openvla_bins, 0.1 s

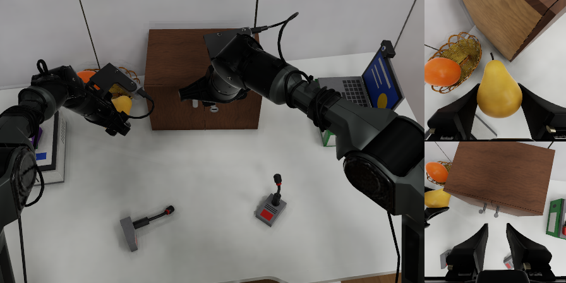R 12 -92 875, -13 14 98, 96 -22 16, 35. L -219 -55 976, 23 20 95, 75 59 -30, 69. Camera 869, 0 -56 -83

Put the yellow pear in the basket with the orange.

128 128 128 128 128 128 86 125 109 136 139 126 124 147
